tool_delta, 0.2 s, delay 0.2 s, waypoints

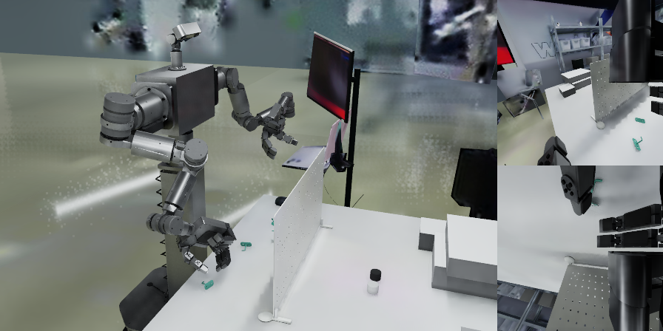R -126 939 1509, 32 65 -69, -94 14 -30, 40, tips -108 -48 145, -119 -88 144, -97 -107 145, -51 -80 42, -35 -101 42. L 196 675 2187, 87 39 -31, -19 -32 -93, 168, tips -105 4 160, -204 187 112, -182 211 113, -47 84 41, -29 104 40. Camera 1015, 0 34 94, 100 0 0

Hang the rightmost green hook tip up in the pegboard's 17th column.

R492497500478510524499t500499499r500500499l500500499 Lt500500500i501499501m501499501r499500498l500500499
